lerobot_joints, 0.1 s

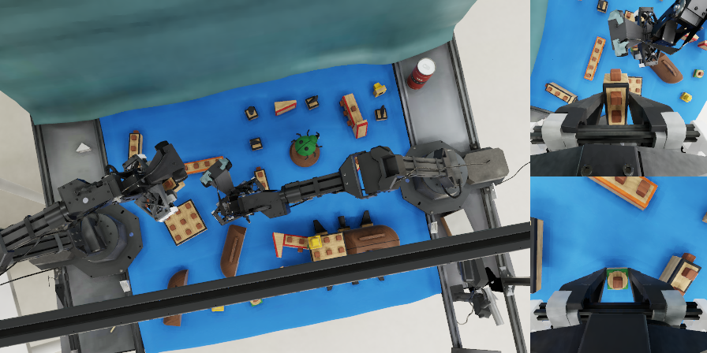R joints -1 43 -24 -16 61 74, 42 95 29, 26 13 -96, 50 -87 2, 30. L joints 15 -36 29 -1 75 -7, 56 233 277, 13 -35 -93, -93 -38 2, 31. Camera -193 47 1399, 20 -3 -98, -18 -98 0
{"right_j1.pos": -1.0, "right_j2.pos": 42.5, "right_j3.pos": -23.9, "right_j4.pos": -15.7, "right_j5.pos": 61.1, "right_j6.pos": 74.1, "right_grip.pos": 45, "left_j1.pos": 15.1, "left_j2.pos": -36.1, "left_j3.pos": 28.6, "left_j4.pos": -0.7, "left_j5.pos": 74.9, "left_j6.pos": -6.7, "left_grip.pos": 46}

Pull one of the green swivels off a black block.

{"right_j1.pos": -1.3, "right_j2.pos": 43.2, "right_j3.pos": -23.9, "right_j4.pos": -15.8, "right_j5.pos": 60.8, "right_j6.pos": 74.4, "right_grip.pos": 0, "left_j1.pos": 15.0, "left_j2.pos": -34.7, "left_j3.pos": 28.9, "left_j4.pos": -0.6, "left_j5.pos": 74.8, "left_j6.pos": -6.8, "left_grip.pos": 0}
